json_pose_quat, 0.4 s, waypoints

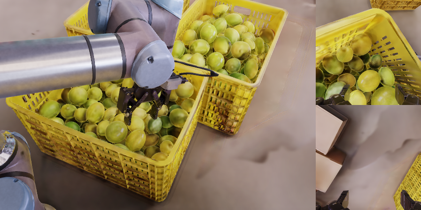R 378 -451 421, 47 1 -88, -1 100 0, 87. L 289 161 252, -36 11 -93, -68 65 34, 78. Camera -121 9 828, 63 16 -76, 26 -97 1
{"right": {"position": [0.378, -0.451, 0.421], "rotation": [0.242, -0.005, 0.970, 0.003], "gripper": 0.087}, "left": {"position": [0.289, 0.161, 0.252], "rotation": [0.143, 0.402, -0.896, -0.126], "gripper": 0.078}}

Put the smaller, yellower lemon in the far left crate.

{"right": {"gripper": 0.088}, "left": {"position": [0.267, 0.168, 0.191], "rotation": [0.122, 0.401, -0.897, -0.137], "gripper": 0.079}}
